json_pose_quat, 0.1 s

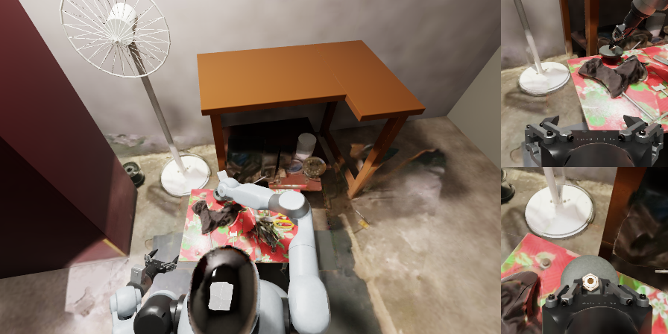R 675 124 66, 48 23 -85, 44 -90 0, 25. L 301 329 134, 80 -19 -57, -25 -97 -2, 102. Camera -117 -50 1281, 63 1 -78, 1 -100 0
{"right": {"position": [0.675, 0.124, 0.066], "rotation": [0.061, -0.937, -0.216, -0.269], "gripper": 0.025}, "left": {"position": [0.301, 0.329, 0.134], "rotation": [0.050, 0.879, -0.117, 0.459], "gripper": 0.102}}

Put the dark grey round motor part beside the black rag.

{"right": {"position": [0.673, 0.126, 0.050], "rotation": [0.063, -0.937, -0.216, -0.268], "gripper": 0.000}}
